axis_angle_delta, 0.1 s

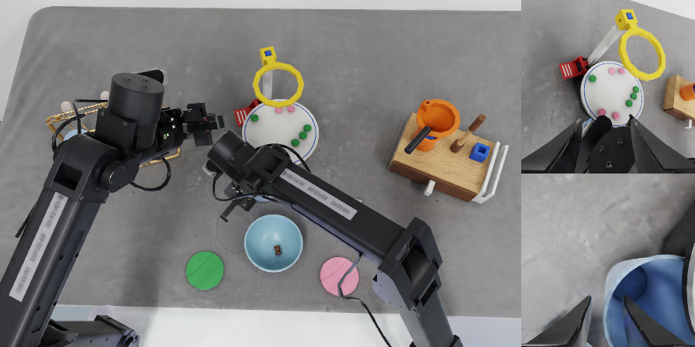R 318 54 100, 25 13 -96, 77 -62 12, 23. L 342 122 338, 60 -39 -70, -10 -90 42, 37. Camera -2 2 976, 37 3 -93, 2 -100 -2

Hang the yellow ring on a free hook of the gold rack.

right position: 0.0 0.0 0.0; rotation: 0.98 -0.01 -0.21 0.1; gripper: 2.4
left position: 3.3 -1.3 -0.6; rotation: 0.77 -0.51 -0.38 7.5; gripper: 3.6
